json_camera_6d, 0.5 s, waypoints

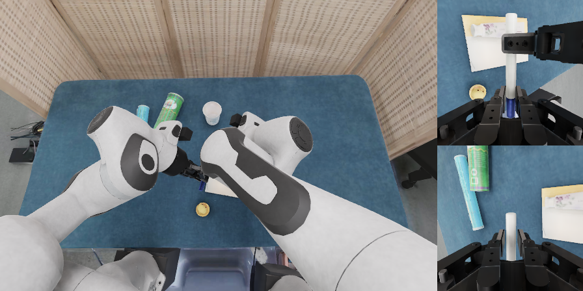R -18 34 706, -52 17 84, 81 40 43, 20. L -51 92 684, 53 43 73, 81 1 -59, 13. Camera 878, -1 -36 -93
{"right": {"position": [-0.018, 0.034, 0.706], "rotation": [0.258, -0.903, 0.343, 0.812, 0.395, 0.429], "gripper": 0.020}, "left": {"position": [-0.051, 0.092, 0.684], "rotation": [0.260, -0.902, 0.344, 0.806, 0.007, -0.592], "gripper": 0.013}}

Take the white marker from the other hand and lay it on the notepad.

{"right": {"position": [-0.018, 0.034, 0.706], "rotation": [0.259, -0.903, 0.342, 0.812, 0.395, 0.429], "gripper": 0.000}, "left": {"position": [-0.051, 0.091, 0.684], "rotation": [0.258, -0.902, 0.346, 0.807, 0.004, -0.590], "gripper": 0.053}}
